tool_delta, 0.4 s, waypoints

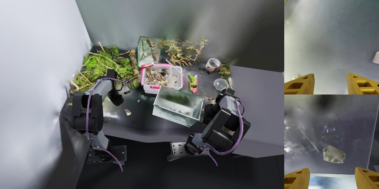R 377 836 292, -7 100 2, -28 0 -96, 50. L -152 840 408, 11 99 7, 61 -1 -79, 35. Camera 891, 0 88 47, 100 0 0

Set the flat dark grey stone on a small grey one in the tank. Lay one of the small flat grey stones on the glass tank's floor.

R500500500500500500501 L441537490501500495499
